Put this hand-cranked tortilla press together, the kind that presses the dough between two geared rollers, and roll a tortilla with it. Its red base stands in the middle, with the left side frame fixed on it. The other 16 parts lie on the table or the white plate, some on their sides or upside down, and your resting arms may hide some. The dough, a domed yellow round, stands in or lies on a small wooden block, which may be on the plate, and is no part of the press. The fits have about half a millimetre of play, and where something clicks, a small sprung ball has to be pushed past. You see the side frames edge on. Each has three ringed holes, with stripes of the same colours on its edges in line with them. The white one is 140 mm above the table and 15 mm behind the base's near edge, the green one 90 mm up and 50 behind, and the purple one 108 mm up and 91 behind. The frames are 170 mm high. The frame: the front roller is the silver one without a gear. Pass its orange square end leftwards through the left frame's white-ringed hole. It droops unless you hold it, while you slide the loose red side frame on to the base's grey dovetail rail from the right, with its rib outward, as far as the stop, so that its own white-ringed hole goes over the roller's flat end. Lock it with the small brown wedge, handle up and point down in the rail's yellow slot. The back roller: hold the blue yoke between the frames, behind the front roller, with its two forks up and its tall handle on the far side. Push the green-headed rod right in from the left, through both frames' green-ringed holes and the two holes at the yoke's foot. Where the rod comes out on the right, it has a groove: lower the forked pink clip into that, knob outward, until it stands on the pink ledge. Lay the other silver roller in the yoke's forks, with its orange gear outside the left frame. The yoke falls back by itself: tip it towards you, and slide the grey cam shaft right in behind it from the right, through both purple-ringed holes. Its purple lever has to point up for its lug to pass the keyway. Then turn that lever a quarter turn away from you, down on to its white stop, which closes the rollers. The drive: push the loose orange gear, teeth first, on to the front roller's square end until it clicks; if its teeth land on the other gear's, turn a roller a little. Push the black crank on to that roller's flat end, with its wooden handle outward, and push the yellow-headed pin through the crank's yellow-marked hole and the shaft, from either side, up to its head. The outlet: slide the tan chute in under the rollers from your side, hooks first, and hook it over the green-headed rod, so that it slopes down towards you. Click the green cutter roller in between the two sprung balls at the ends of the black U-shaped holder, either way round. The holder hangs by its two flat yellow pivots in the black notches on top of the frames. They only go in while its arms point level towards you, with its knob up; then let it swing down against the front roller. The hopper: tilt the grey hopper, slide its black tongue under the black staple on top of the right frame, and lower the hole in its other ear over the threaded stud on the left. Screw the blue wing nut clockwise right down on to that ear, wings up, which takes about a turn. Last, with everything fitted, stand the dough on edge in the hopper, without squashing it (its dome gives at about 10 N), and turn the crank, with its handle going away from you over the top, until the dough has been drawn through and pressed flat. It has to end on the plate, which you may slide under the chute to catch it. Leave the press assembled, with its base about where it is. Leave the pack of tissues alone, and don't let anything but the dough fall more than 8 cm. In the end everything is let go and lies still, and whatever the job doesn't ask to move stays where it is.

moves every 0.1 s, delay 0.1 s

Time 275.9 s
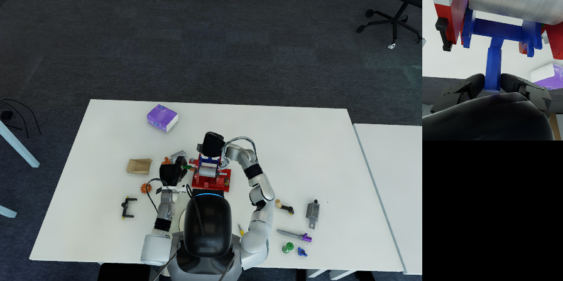C556 R503720395500578563400503496018e546702334 L476740379543563564507427568015e456740299

L508501499
L507501499
L504501499
L503500499
hold
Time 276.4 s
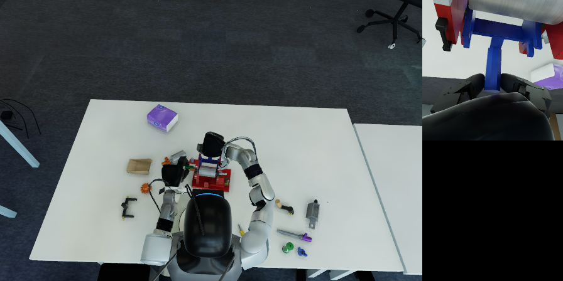C556 R503720395500578563400503496018e546702334 L478740379543563564507426567015e457740299

hold
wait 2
L503501500501500500490
L504501500
L505501499
L504501498501499500490
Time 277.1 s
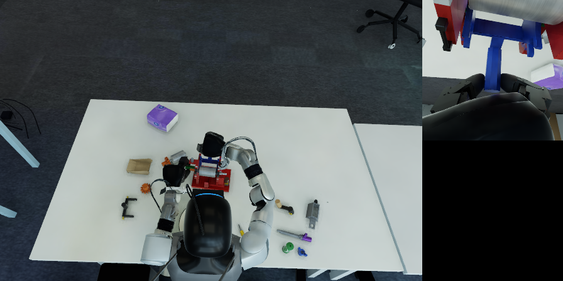C556 R503720395500578563400503496018e546702334 L480740378544563565507426567015e458740299

L505500499
L505499499501500500490
L506500499
L507500500502501499490
L508500500
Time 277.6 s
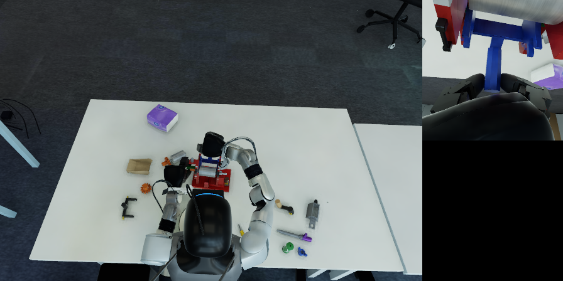C556 R503720395500578563400503496018e546702334 L481740378543562566506425566015e459741299

L508501500
L505500500
L503500500
L502500500
L502500500
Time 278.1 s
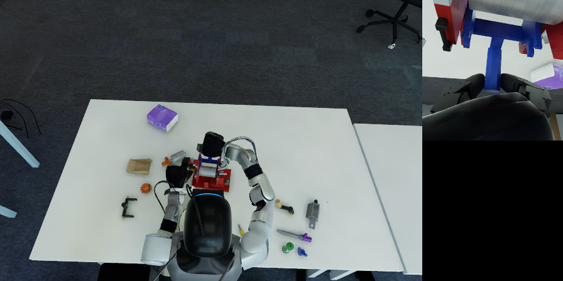C556 R503720395500578563400503496018e546702334 L482740378543561567506424565015e460741299

L502500500
L502500500
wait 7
L501500499
L500500500500500500526
L501500500500500500526
L501500500500500500518
L496500500501498501514
L496499500501498501510
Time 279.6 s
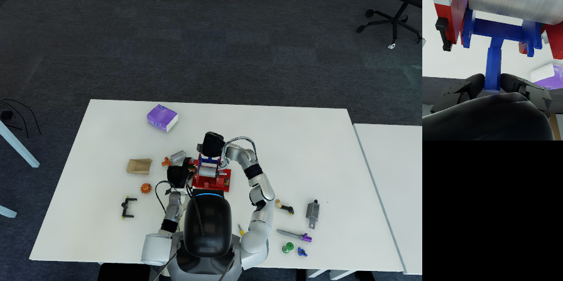C556 R503720395500578563400503496018e546702334 L484740378544561566506425565028e460741299

L496499500501498500507
L496499500501499500506
L496499500501499500505
L496499500501499500505
L496499500501499500505
L496499500501499500505
L496499500501499500505
L496499500501499500505
L496499500
L496499501
L497499501
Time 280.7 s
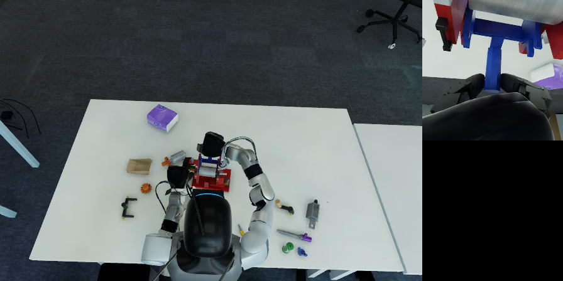C556 R503720395500578563400503496018e545701334 L484740378544561566507424565031e460741298

L498499500
L498499500
L498499500
L498499501
L498499500
L498499500
L498499500
L498499501
L498499501
hold
R501504504495500501490 L495497498
R501508508489500501490 L491495496
R502508506490500501528 L486492493
R503506503494501501528 L484493493
R502502501499500500521 L487495495
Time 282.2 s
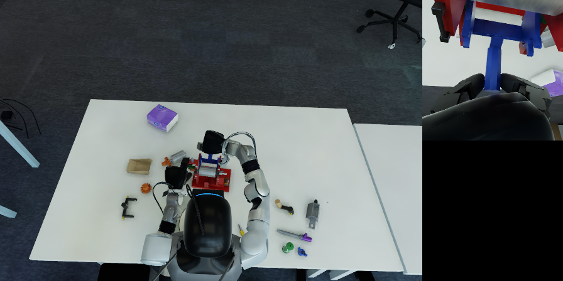C556 R504721397498583556400500496025e541697336 L481738376544560567507424564031e458741297

R501502500499500499514 L489495496
R500502499500499499510 L489496496
R500503499500499499508 L489497496
R500502499500499499507 L489497496
R501503499500500498506 L490497497
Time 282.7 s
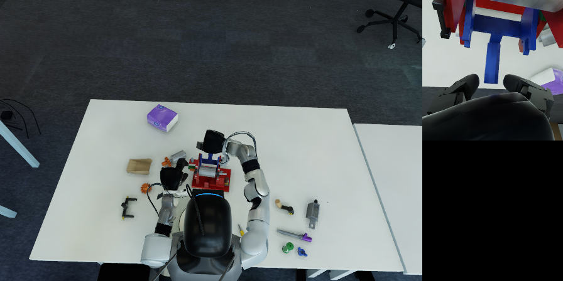C556 R504721397498583556400500496035e541697336 L477735374544560567507423564031e456741295

R501503499499500498505 L489497497
R501503499500500499505 L490498497
R502503500499500499505 L492500498
R501502500500500499505 L495501499
R501503500499500499505 L496501500
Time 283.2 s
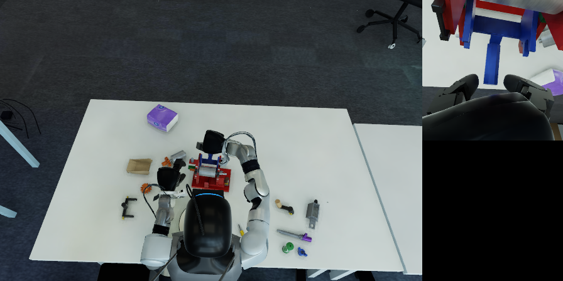C556 R504721397498583555400500496035e541697336 L475734373544560567507423564031e455741294

R501502500 L496501500
R501503499 L496502500
R501503499 L495502500
R500503499 L495502500
R501503499 L495502500
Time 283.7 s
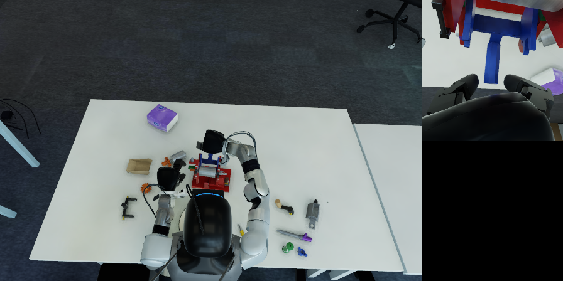C556 R504721397498583555400500496035e541697336 L476734373544560567507423564031e454741295

R501503499 L496502500
R501503499 L496502500
R501503499 L496502501
R501503499 L497502501
R501503499 L497502500
R501499497 L484503508495497497511
R501495495 L471505515491495494511
R500491493 L464506519488494493509
R498483489 L462509520486491493507
R499477485 L461511520485489495506
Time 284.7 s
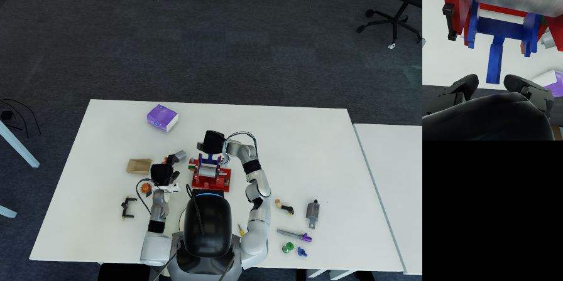C556 R505718394501583555400503497036e544698335 L465736379544565561498432574036e452739300

R498477485 L466512517487490496506
R500476480498496508492 L469513516486488497505
R503476476495493512492 L472513516485486498505
R510479468494493514500 L476511513485484500505
R513486463494493513500 L479509508486485501505
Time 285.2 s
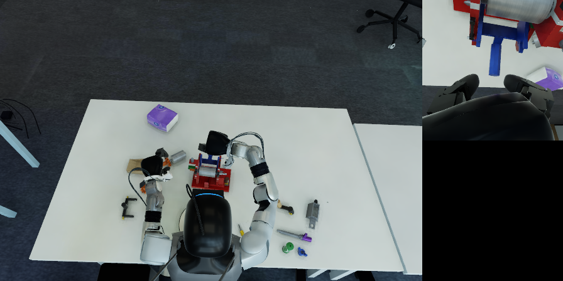C556 R508711385490586550401493492033e553701331 L455740386537576554482449584037e451737307

R515492460494493512500 L484506506488486502505
R516494462496494510500 L489503505489487502505
R516499463497495509500 L491502504489487502505
R517503464497496507500 L492501503490486503505
R510499476498498506500 L494501502493490502505
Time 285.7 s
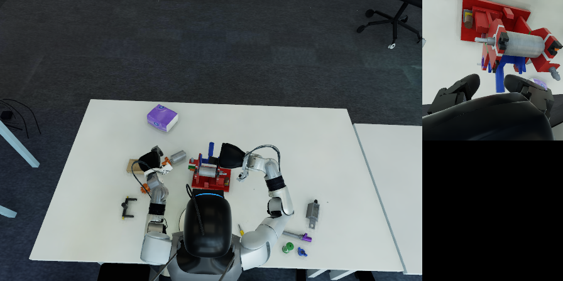C556 R516713369478588543402482487033e564707322 L452741388527584547468462587037e454735313

R510501476499498505500 L494500501494490503505
R514507474498499504500 L495499501493489503500
R519513468497499503500 L495498502492487503500
R510504478499499503500 L496499501494490503500
R510505479499499503500 L495502501494490503500
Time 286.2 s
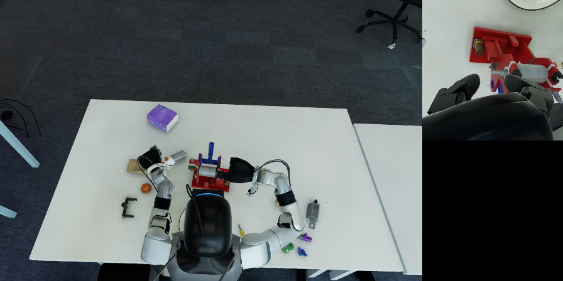C556 R522718358476589539403480487033e571711310 L451741388519589542457469585038e457732318

R513510476499499502500 L496503501493489504500
R519517471497500501500 L498503502493487504500
R512508480 L497502501495490504500
R512509481500500499500 L497500500497494503500
R514514477498500498500 L496498500499498503500
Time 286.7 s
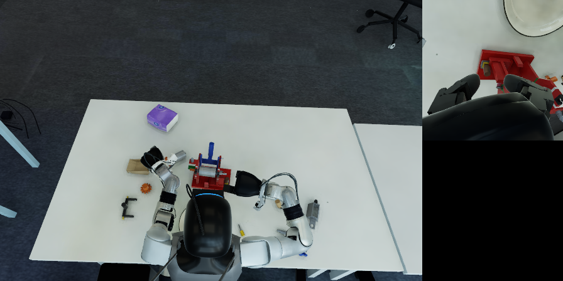C556 R527723349475590536403478487033e575712300 L451743389513592537448475582038e460730321

R518521471496500497500 L498496501
R513511481 L498496501
R512510480499499497500 L498496501
R513515476498499497500 L498496501
R516521469496499496500 L498496501
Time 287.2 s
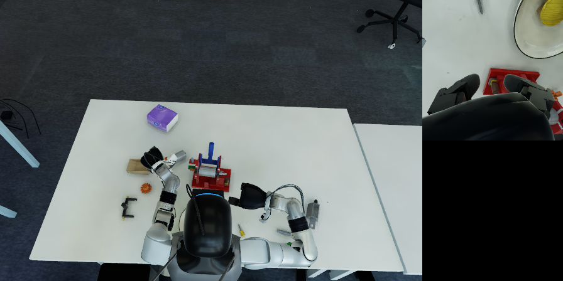C556 R532731337478593530403482487033e576714290 L451743388513592536448475582038e460730321

R512513479498500497500 L498496502
R511512478496499495500 L499497501
R511515473494499495500 L499498501
R513520466492499494500 L499498501
R510514476495499496500 L499498501
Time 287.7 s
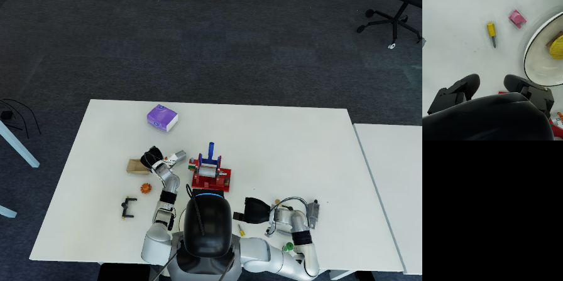C556 R537738326484596524402487487033e576715280 L450742389511592536448474582038e460730321

R507512478494498495500 L499498501
R505512478492498495500 L499498501
R504514476490498495500 L499498501
R504512480492499495500 L499498501
R504510482493499496500e502489490
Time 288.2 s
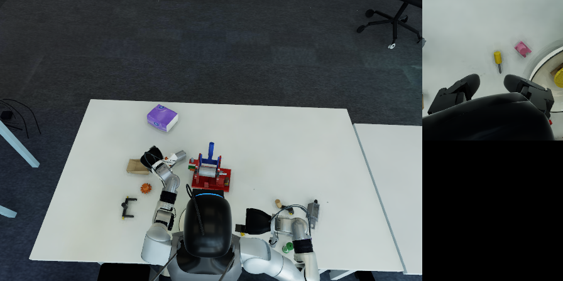C556 R539743318491598515401493484033e575714275 L450742389511592537448474582038e460730321

R503507487495499497500e503488492
R500506490494499498500
R498506493493499498500
R496508489490499497500
R495507489490499498500
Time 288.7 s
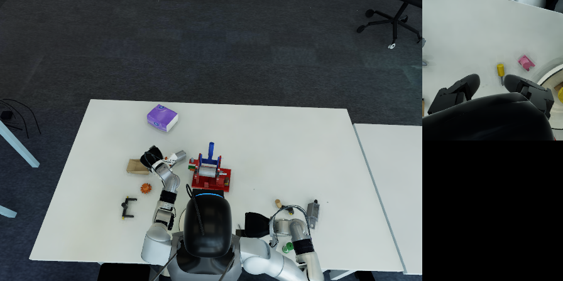C556 R540745315497600509402499481033e576711275 L450742389511592537448474581038e460730321

R495507489490499498500
R495506490491499499500
R497504491493500500500
R498502493495501501500
R499501494496501501500
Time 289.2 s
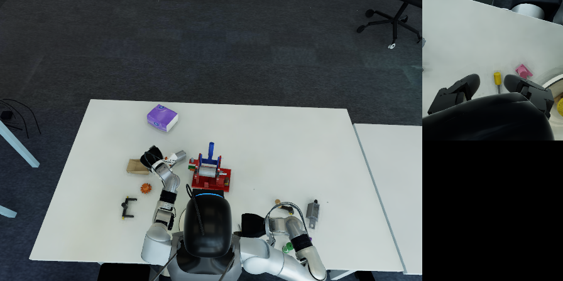C556 R538747313500600503402501480033e577708277 L450742389511592537448474581038e460730321

R499501494497501501500
R499501494497501501500
R499501494497501501500
R500501495497501501500
R500501495497501501500
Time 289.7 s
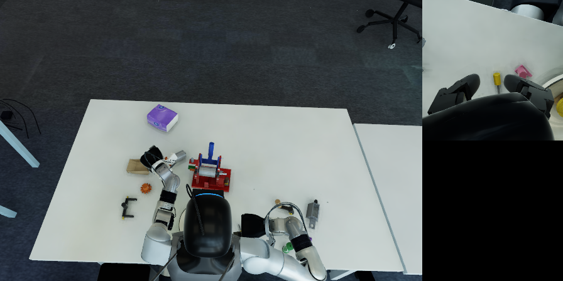C556 R538747313501600503402501479033e577708277 L450742389511592537448474581038e460730321

R500501495497501501500
R499502495496501501500
R499502495496501501500
R499502495496501502500
R500501495497501502500
R500501495497501501500
R500501495497502501500
R500502495497502501500
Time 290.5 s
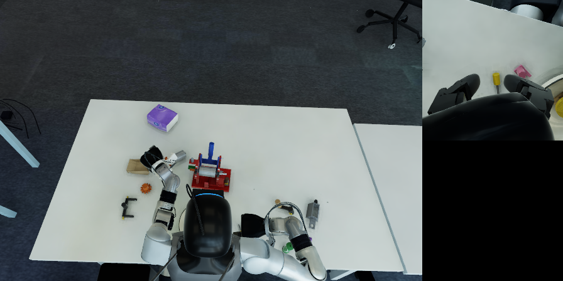C556 R538747313500600502402501479033e577708277 L450742389511592537448474581038e460730321

R500501495497501501500
R500501495497501501500
R500501495497501501500
R500501495497501501500
R500501495497501501500
R500501495497501501500
R500501497
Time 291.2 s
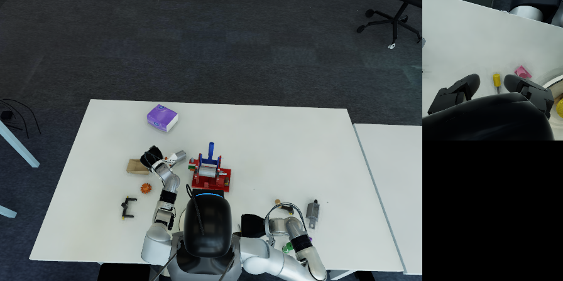C556 R538747313500600501402501480033e577708276 L450742389511592537448474581038e460730321

R499501497
R499501497
R499501497
R500500497
R500500497
R500500497
R500500498
R500500498
R489501498
R479501498
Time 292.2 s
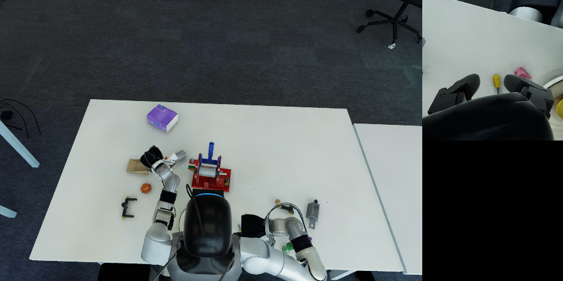C556 R538747312500600501402501480033e577709277 L450742389511592537448474581038e460730321

R471504497
R471507496497500502500
R479507495496501502500
R486511494496501501500
R490513494497501501500
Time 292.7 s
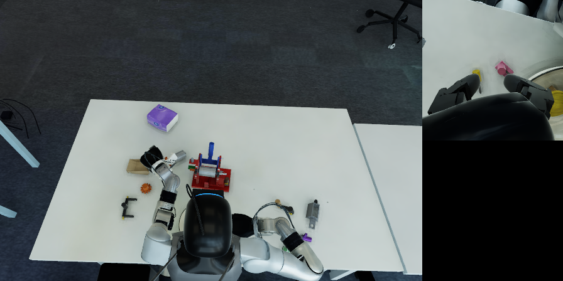C556 R528749313499600500402499481033e577712280 L450742389511592537448474581038e460730321

R492515496
R495512497
R498511498
R499511498
R500510497
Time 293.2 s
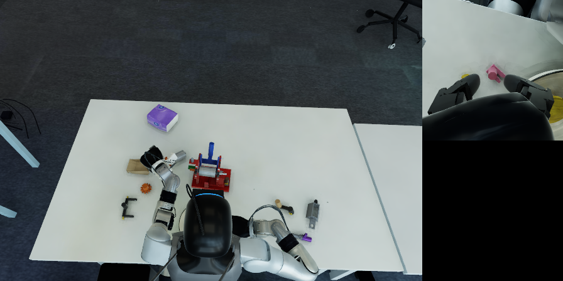C556 R525754313499600500402499481033e575716280 L450742389511592537448474581038e460730321

R500510497
R500510497
R500509497
R500506497
R500504497
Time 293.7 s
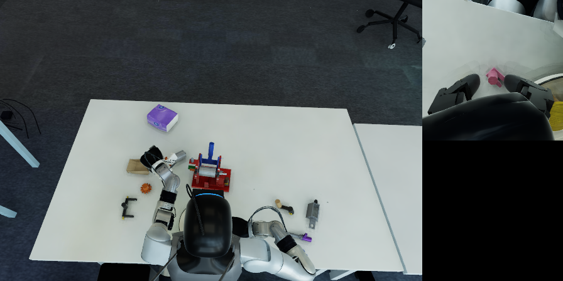C556 R525757313499600500402499481033e574718280 L450742389511592537448474581038e460730321

R499502497
R499502497
R499501497
R499501497
R499501497
R499501497
R499501497
R499501497
hold
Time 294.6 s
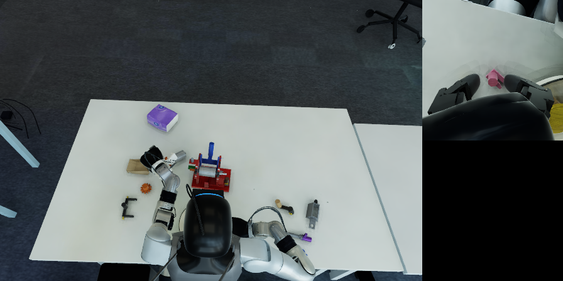C556 R525757312499600500402499481033e574719280 L450742389511592537448474581038e460730321

hold
hold
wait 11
R501500500500500500470
R500500500500499500470
R500500501500499500481
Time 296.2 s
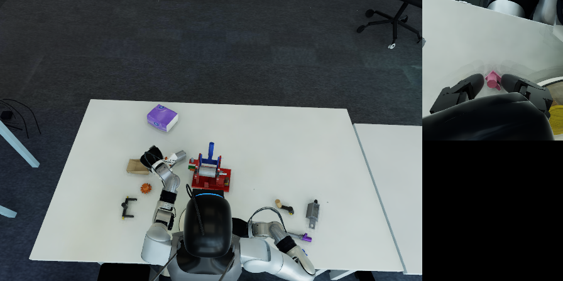C556 R525757312499600499402499480012e574719280 L450742389511592537448474581038e460730321

R500500501500500500493
R501500500499500500493
R501500500499500500493
R501495500
R501490500
R500480501
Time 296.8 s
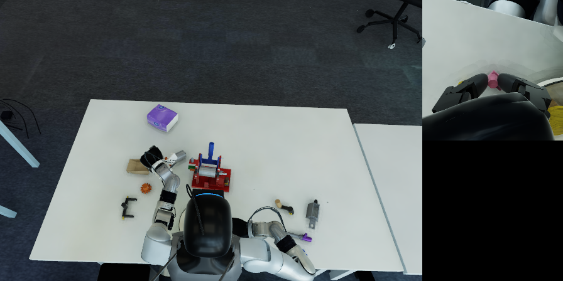C556 R525756312500600499402499480012e574717280 L450742389511592537448474581038e460730321

R499472501
R499467501
R498464501
R498476501
R498487501
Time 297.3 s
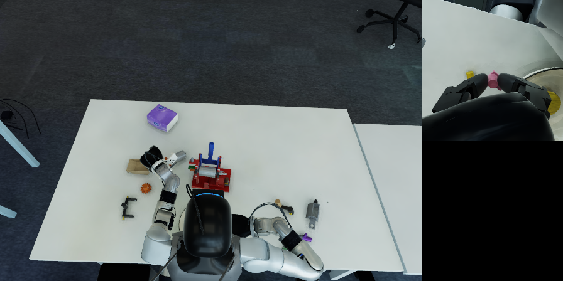C556 R525745312500600499402500479011e577710282 L450742389511592537448474581038e460730321

R499496501
R500498501
R500498501
R500498501
R500499501
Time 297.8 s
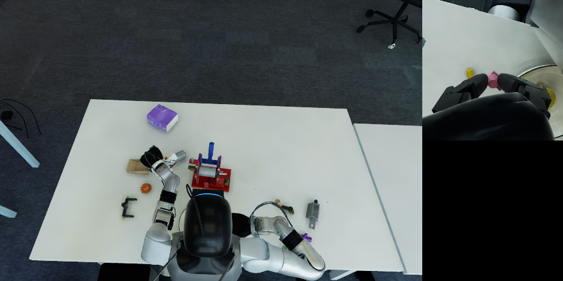C556 R525744312499600499402499480011e578709282 L450742389511592537448474581038e460730321

hold
R501499502
R501499502
R501499502
hold
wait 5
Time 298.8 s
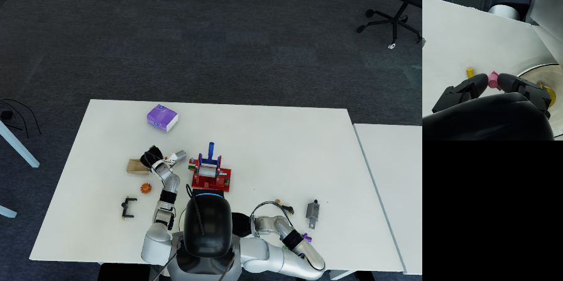C556 R525744312498600498402498481011e578709282 L450742389510592537448474581038e460730321

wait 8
R499499503495506503493
R499498506490512506493
R499498509486517508493
R499498510485518509493
R499498509485517509493
R499497510485517509493
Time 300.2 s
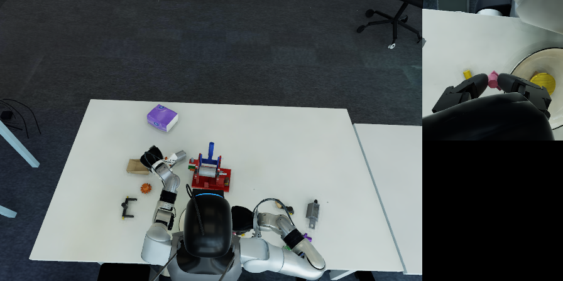C556 R525743316485598484401485503011e578709283 L450742389510592537448474581038e460730321

R500497510485517509493
R500496511485517509493
R500496511484516509493
R500496511484516509493
R500495512484516509493
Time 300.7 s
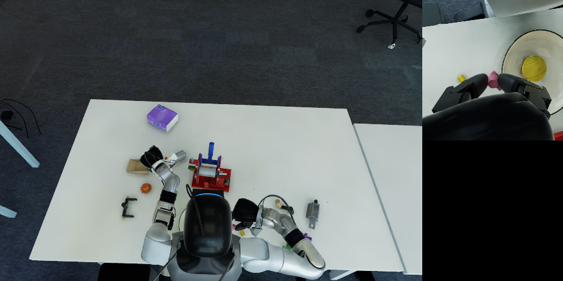C556 R525741321465588469408475531011e578709283 L450742389510592537448474581038e460730321

R501495512484516509493
R501494513484516509493
R501494513484515509493
R502493514484515509493
R502493514484515509493
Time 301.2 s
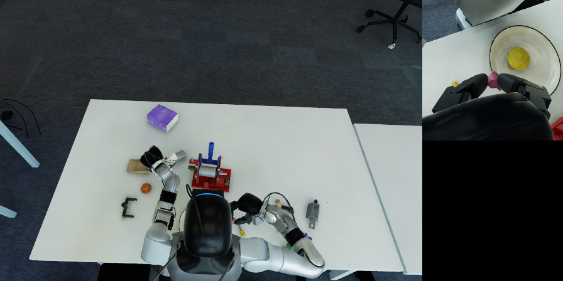C556 R525738326445573460423473558011e578709284 L450742389510592537448474581038e460730321

R503493515484515509493
R503492516484515509493
R503492517484514510493
R503492518484514510493
R504492519484514510493
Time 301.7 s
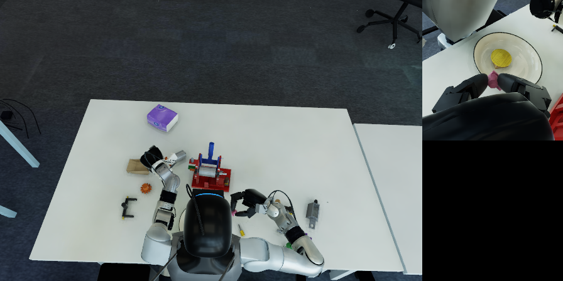C556 R527735333426553459442480579011e578709286 L450742389510592537448474581038e460730321

R505491519483514509493
R505491519483514509493
R505491520483514509493
R506491521483514509493
R506491522483513509493
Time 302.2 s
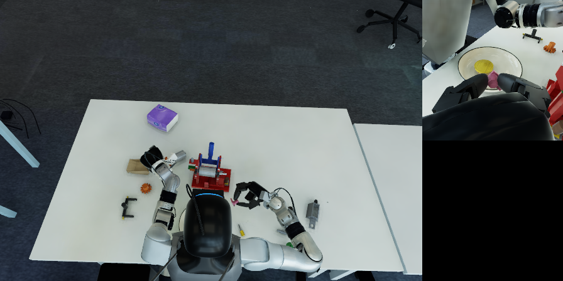C556 R529732341411531466462494592011e578710289 L450742389510592537448474581038e460730321

R506491523482513509493
R505491524482513509493
R505492524482513509493
R505493526482513509493
R504494526482513508493
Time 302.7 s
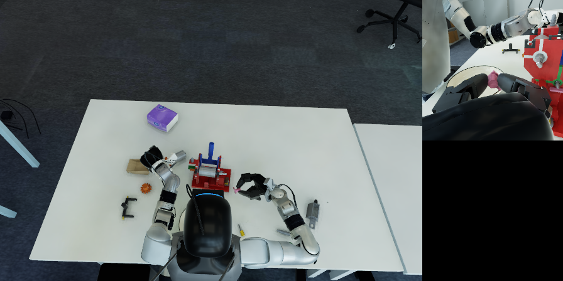C556 R531728352403510478480516597011e577711296 L450742389510592537448474581038e460730321

R504495527481513507493
R502496527480512507493
R501497527480512507493
R497500526479512506493
R495501526479512504493
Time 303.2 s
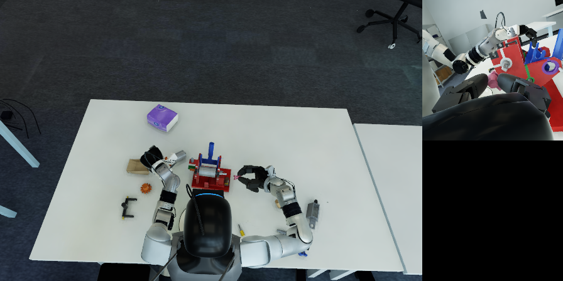C556 R530726365400494498496544589011e573712307 L450742389510592537448474581038e460730321

R489503524480510503493
R488506519481509501493
R488506514485506500493
R490504509489504498493
R491503507493503497493
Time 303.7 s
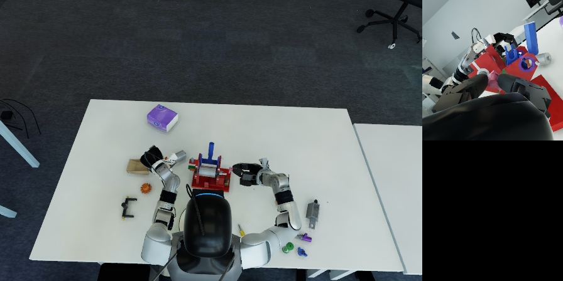C556 R526729371401494510504564577011e568713315 L450742389510592537448474581038e460730321

R489501505495502497493
R490499504496501498493
R491498504497501499493
R492498505497501499493
R491497505498501499493
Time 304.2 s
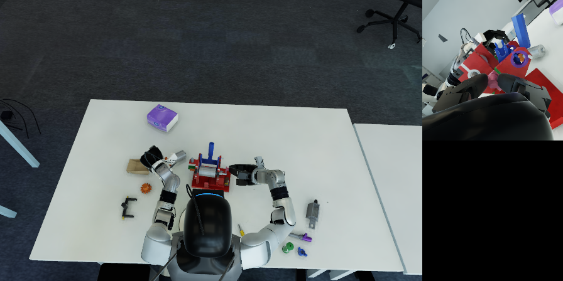C556 R523732372401499513508571570011e565714319 L450742389510592537448474581038e460730321

R492497505498501499493
R494496503
R496494503
R497493502
R497492502
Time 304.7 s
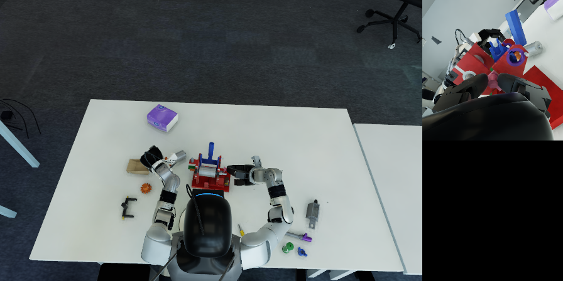C556 R521733373401501515511574567011e563714320 L450742389510592537448474581038e460730321

R497492502503499500493
R497492502503498500493
R497493502503498500493
R497493502503499500493
R498495503
